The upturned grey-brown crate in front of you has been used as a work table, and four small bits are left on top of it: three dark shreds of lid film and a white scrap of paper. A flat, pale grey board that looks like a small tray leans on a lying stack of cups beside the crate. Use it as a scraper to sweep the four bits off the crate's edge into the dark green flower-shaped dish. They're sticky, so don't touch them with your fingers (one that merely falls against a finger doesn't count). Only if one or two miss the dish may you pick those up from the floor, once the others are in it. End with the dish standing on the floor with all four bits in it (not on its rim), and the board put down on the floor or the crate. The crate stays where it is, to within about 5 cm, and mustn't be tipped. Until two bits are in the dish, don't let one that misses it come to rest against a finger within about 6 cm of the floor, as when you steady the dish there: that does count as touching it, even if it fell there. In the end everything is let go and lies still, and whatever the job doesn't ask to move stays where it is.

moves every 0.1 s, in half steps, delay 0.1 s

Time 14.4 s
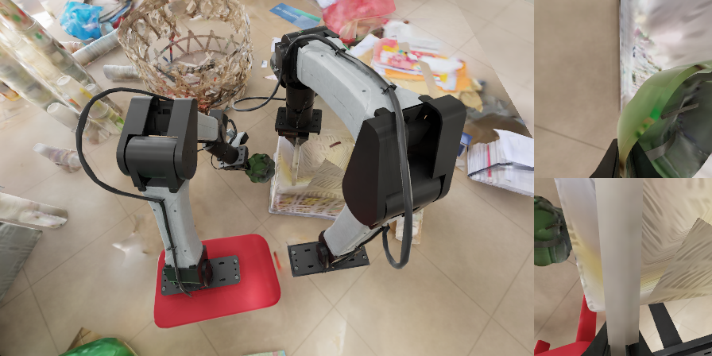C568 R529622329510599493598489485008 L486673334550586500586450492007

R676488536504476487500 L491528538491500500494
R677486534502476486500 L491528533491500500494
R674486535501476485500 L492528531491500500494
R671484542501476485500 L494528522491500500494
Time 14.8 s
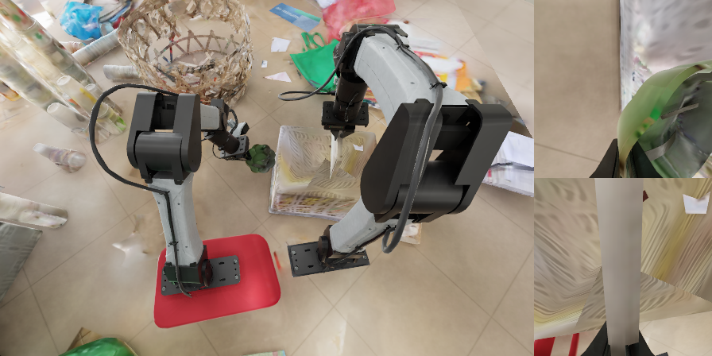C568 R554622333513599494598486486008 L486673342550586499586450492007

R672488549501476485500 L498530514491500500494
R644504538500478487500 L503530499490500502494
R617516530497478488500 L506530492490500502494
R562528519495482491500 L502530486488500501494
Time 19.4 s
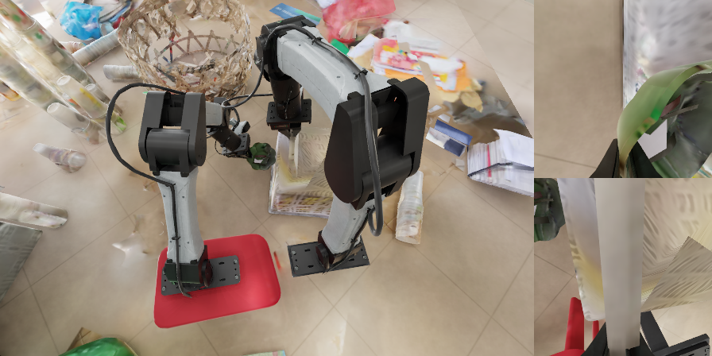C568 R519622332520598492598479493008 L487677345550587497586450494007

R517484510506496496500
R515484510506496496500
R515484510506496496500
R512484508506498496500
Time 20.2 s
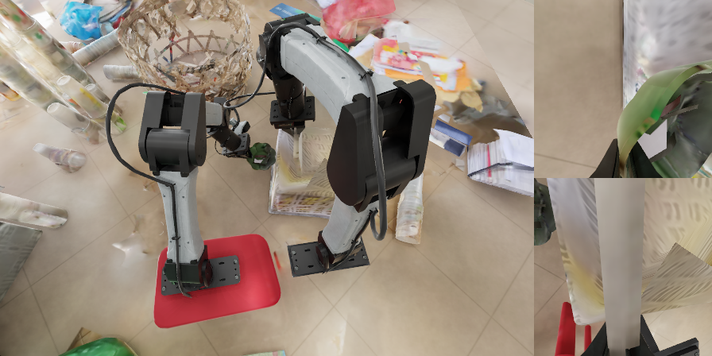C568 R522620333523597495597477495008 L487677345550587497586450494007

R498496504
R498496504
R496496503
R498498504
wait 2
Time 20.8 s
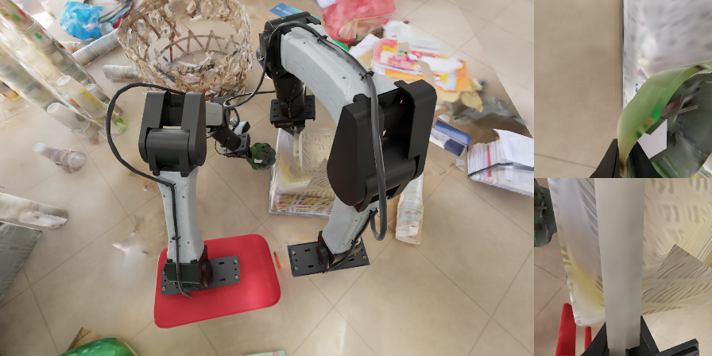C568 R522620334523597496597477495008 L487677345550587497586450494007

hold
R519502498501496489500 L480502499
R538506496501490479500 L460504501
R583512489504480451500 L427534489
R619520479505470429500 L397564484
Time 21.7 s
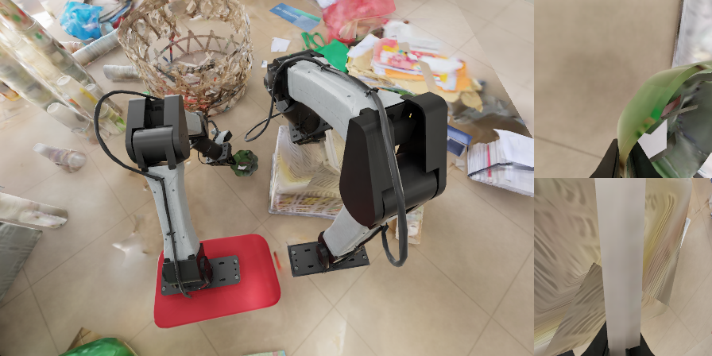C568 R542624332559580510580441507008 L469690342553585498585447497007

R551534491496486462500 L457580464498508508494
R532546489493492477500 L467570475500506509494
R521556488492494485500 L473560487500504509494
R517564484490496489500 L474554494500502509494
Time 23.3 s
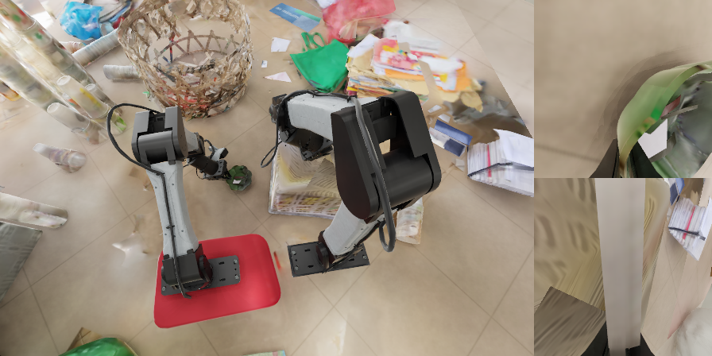C568 R551635331573566515565425514008 L463708336553585496584447495007

R497504496 L488504501501500507494
R497504496 L489504499499502506494
R496504498 L489504499499502506494
R496504498 L489504499499502506494
R496504498 L489504499499502506494
R496502498 L491504500499502506494
R496502498 L491504500499502506494
R498504499 L491504500499502506494
L491504500499502506494
L491504500499502506494
R497502496 L489504499499502506494
L491504500499502506494
L491504500499502506494
R500502500499500502514 L491504500499502506515
R500502500499500502512 L491504500499502506515
R501496503501498498506 L496502500501500503511
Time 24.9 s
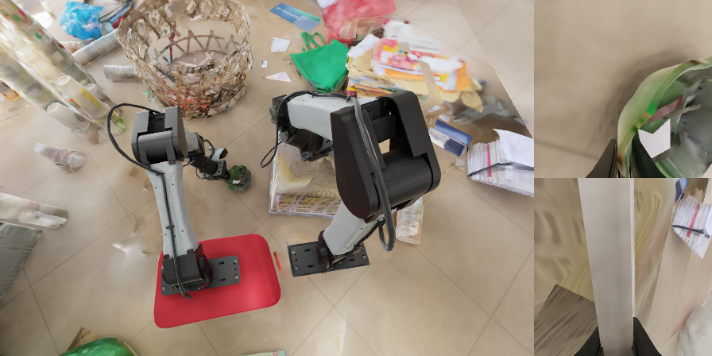C568 R551636330572568513567427513017 L461709336550587495586450495015

R504490506 L508496502
R504490506 L513494500502498492500
R506490505 L513494500500498491500
R502506505502498496514 L514494498500498491500
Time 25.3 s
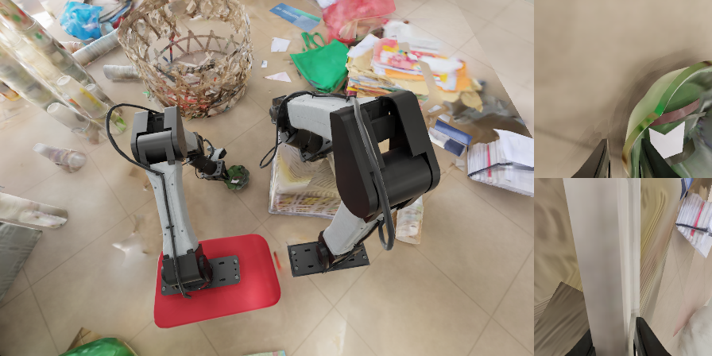C568 R550637330572569513567427514020 L460710336547588495588453494020

R498524504502498496514 L512494499499498493500
R488542501499498497523 L501478498
R480550495497498496517 L489464499
R461538493499500497508 L477440502
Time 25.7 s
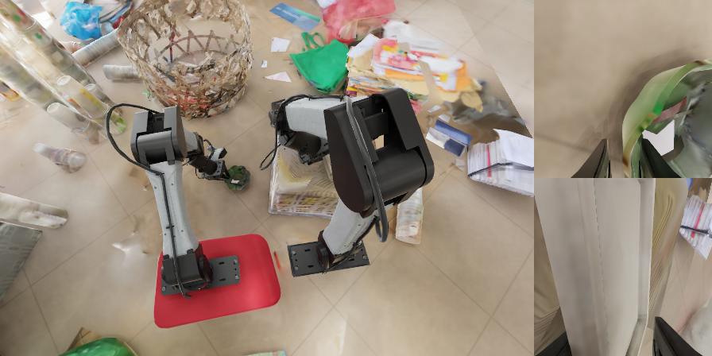C568 R550641330572568513566426514046 L460709336550587495587450495020

R449522491 L467416513
R444500493506502501500 L470384521509502500500
R439480502511504505500 L477370520510504503500
R446442510512506508500 L487386514510504503500
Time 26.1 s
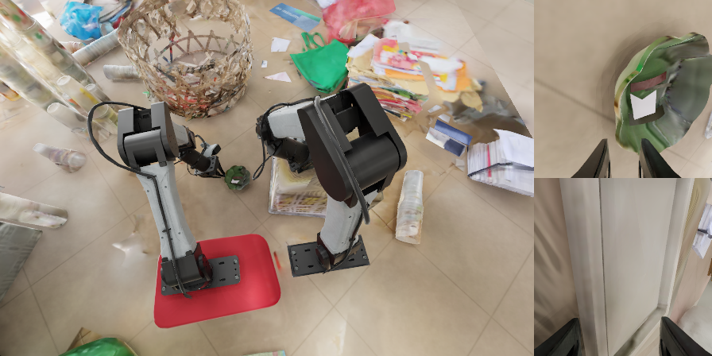C568 R543644327575565513563424519050 L456697336551586494586449497020

R453414511511506510500 L493410505506502501500
R463416513513506511500 L497448496
R466424515516506512500 L498474490
R474450512514504511500 L500484491
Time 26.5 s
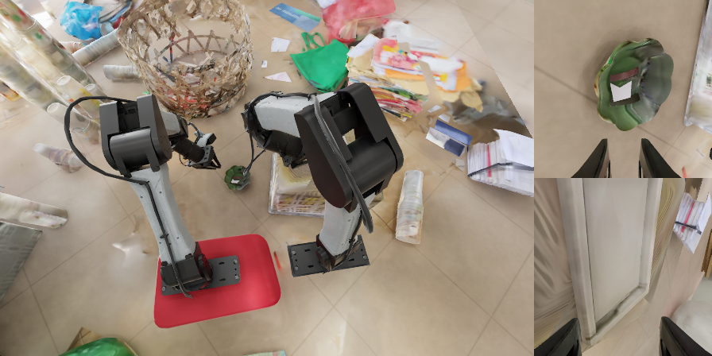C568 R538634326576564511562424519050 L455685338550586496586450495020

R480470510512504512500 L502484492
R485480508510504511500 L501484494
R487480509510502511500 L501484494
R487482509509502509500 L499484497
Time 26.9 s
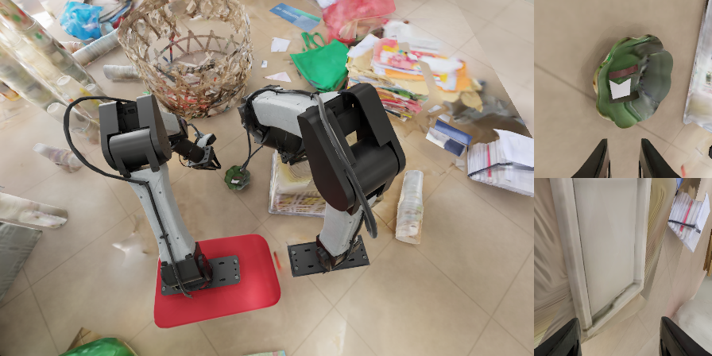C568 R537631326575565512563424517050 L455685337551586496586449495020

R487480509509502509500 L499488502
R489484508507502508500 L500494500
R494490504505500504500
R496496500
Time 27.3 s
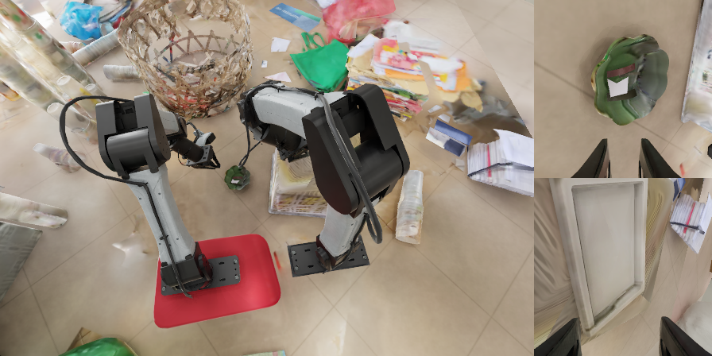C568 R536629327573567514566426513050 L455683337550586496586450494020

hold
hold
hold
hold
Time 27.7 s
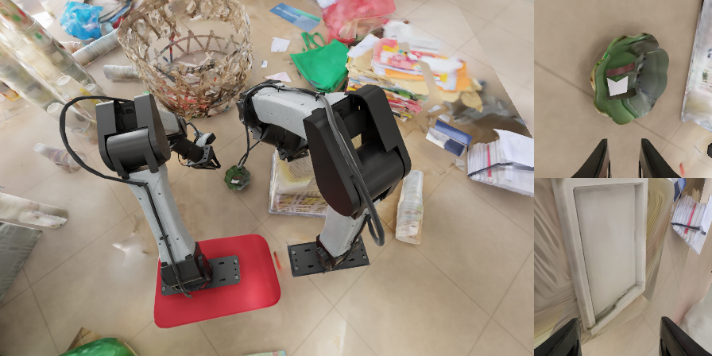C568 R535628327573567514566426513050 L455683337550586496586449494020

hold
hold
hold
hold
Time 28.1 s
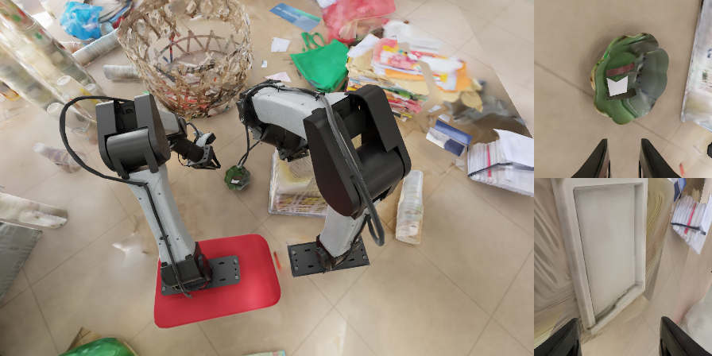C568 R535628327573567514566426513050 L455683337550586496586449494020

hold
hold
hold
hold
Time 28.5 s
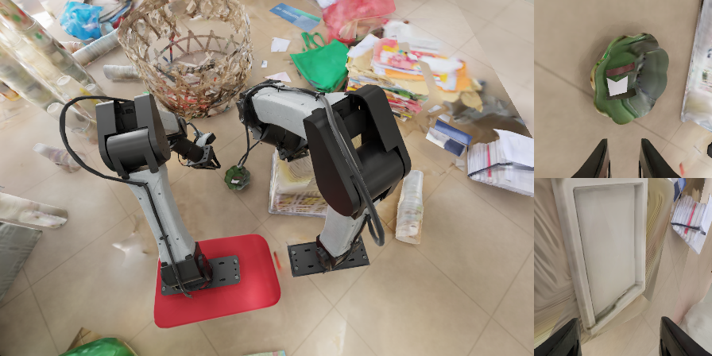C568 R535628327573567514566426513050 L455683337550586496586449494020

hold
hold
hold
hold
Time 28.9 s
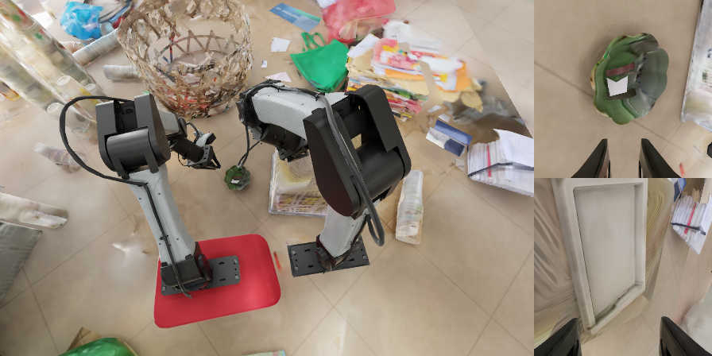C568 R535628327573567514566426513050 L455683337550586496586449494020

done
